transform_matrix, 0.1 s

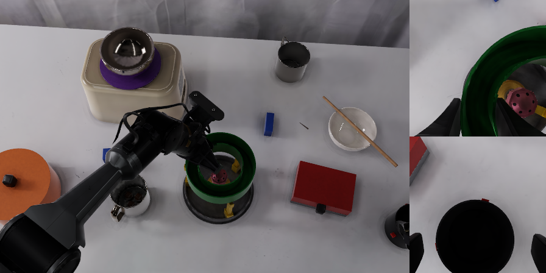R 263 -435 103, 48 12 -87, 25 -97 1, 98. L 379 41 157, 31 -28 -91, -66 -75 0, 29. Camera 5 6 981, 43 3 -90, 7 -100 0
right matrix: 0.842 0.253 0.477 0.263 0.223 -0.967 0.120 -0.435 0.492 0.006 -0.871 0.103; gripper: 0.098
left matrix: 0.683 -0.663 0.307 0.379 -0.602 -0.749 -0.277 0.041 0.413 0.004 -0.911 0.157; gripper: 0.029

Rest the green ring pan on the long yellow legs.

right matrix: 0.842 0.253 0.477 0.263 0.224 -0.967 0.118 -0.435 0.491 0.007 -0.871 0.103; gripper: 0.100
left matrix: 0.687 -0.660 0.303 0.378 -0.601 -0.751 -0.274 0.041 0.408 0.006 -0.913 0.150; gripper: 0.000
